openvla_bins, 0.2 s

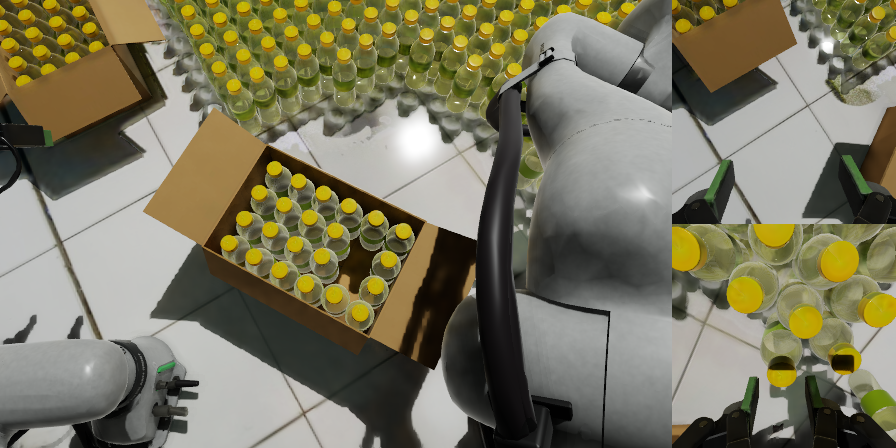R 414 -157 791, 3 29 96, 88 44 -16, 45. L -470 -125 630, 6 -17 98, 100 -3 -6, 90. Camera 925, -3 -28 -96

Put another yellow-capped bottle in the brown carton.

128 131 138 128 128 128 128 128 128 128 128 128 128 253
